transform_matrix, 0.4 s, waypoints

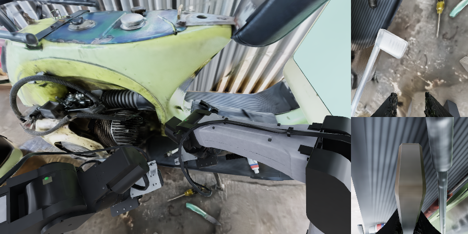R 286 -109 45, 20 -43 -88, 98 13 15, 11. L 167 134 108, 31 -15 -94, -90 -36 -25, 28. Camera 70 16 553, 61 1 -79, 1 -100 0
right matrix: -0.051 0.979 0.198 0.286 0.892 0.134 -0.432 -0.109 -0.450 0.154 -0.880 0.045; gripper: 0.011
left matrix: 0.300 -0.901 0.314 0.167 -0.922 -0.359 -0.148 0.134 0.246 -0.245 -0.938 0.108; gripper: 0.028

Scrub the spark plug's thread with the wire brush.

right matrix: -0.079 0.986 0.150 0.275 0.897 0.136 -0.420 -0.105 -0.434 0.101 -0.895 0.023; gripper: 0.000
left matrix: 0.297 -0.899 0.323 0.168 -0.923 -0.357 -0.143 0.136 0.243 -0.256 -0.936 0.107
